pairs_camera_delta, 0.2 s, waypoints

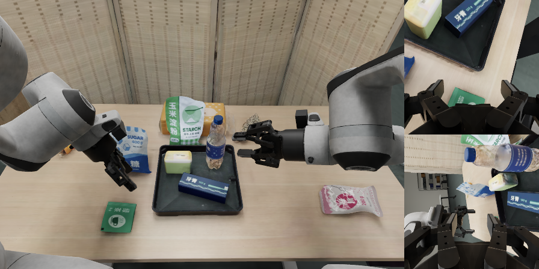R 101 27 649, -87 2 49, 32 77 55, 46. L -200 123 706, 46 72 53, 36 39 -85, 85. Camera 722, 3 -72 -69

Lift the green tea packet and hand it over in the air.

R: position x=+0 y=+0 z=+0 rotation rx=-0.1 ry=+0.0 rz=-0.1 grip=+1 | L: position x=-78 y=+38 z=+29 rotation rx=-11.9 ry=-9.3 rz=+9.0 grip=+1
